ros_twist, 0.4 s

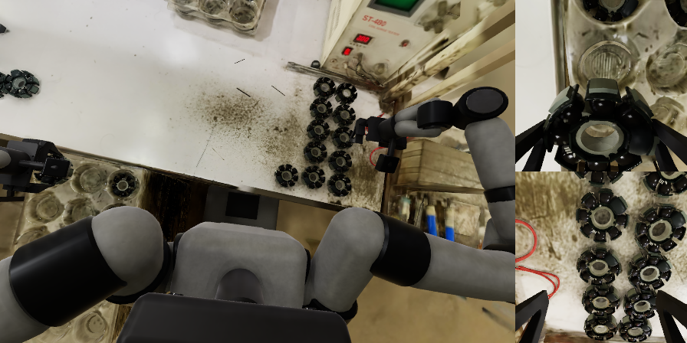R 380 -331 175, 0 0 -100, 0 100 0, 89. L 168 536 147, -1 0 -100, -100 -1 1, 83. Base. Camera 152 16 742, 15 -6 -99, 13 -99 8

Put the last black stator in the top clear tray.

right_twist: {linear: {x: 0.000, y: 0.000, z: 0.000}, angular: {x: 0.00, y: 0.00, z: 0.00}}
right_gripper: {position: 0.090}
left_twist: {linear: {x: -0.033, y: 0.019, z: -0.089}, angular: {x: -0.03, y: 0.01, z: -0.02}}
left_gripper: {position: 0.042}
cmd_vel: {linear: {x: 0.000, y: 0.000}, angular: {z: 0.002}}
